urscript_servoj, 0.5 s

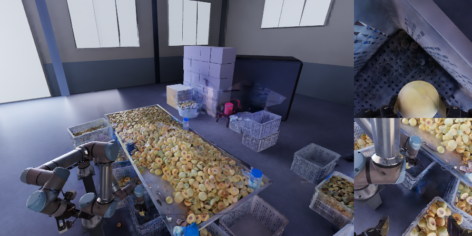R joints -42 -107 94 -49 -78 2, -8 -600 786, 45 19 -87, 65 -74 17, 87. L joints 20 -31 79 -133 -85 -114, 393 -302 227, 7 11 -99, -70 71 2, 64. Camera 106 -1429 1685, 45 79 -41, 87 -50 0
servoj([-0.7265, -1.8740, 1.6402, -0.8606, -1.3556, 0.0414]) # right
rq_move(2) # right
servoj([0.3531, -0.5492, 1.3847, -2.3297, -1.4753, -1.9901]) # left
rq_move(70) # left

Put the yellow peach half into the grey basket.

rq_move(0) # right
servoj([0.3902, -0.2184, 1.1664, -2.0917, -1.3517, -2.2368]) # left
rq_move(73) # left
